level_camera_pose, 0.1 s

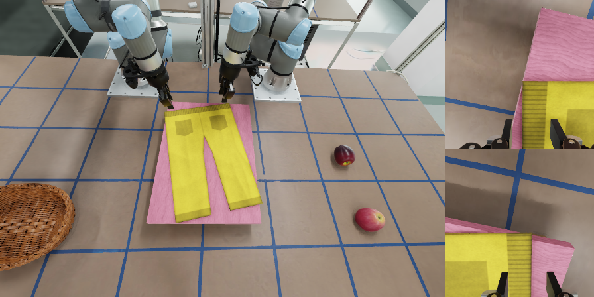R -178 563 529, 14 99 3, -23 0 97, 40. L 35 563 577, -13 99 -3, 23 1 -97, 41. Camera 706, 5 87 50, 100 -6 0
R456641382514599503477500597040 L509641394487599497523501403041

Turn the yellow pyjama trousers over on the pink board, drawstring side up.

R455650382514599503477500597036 L509650395487599497523501403036
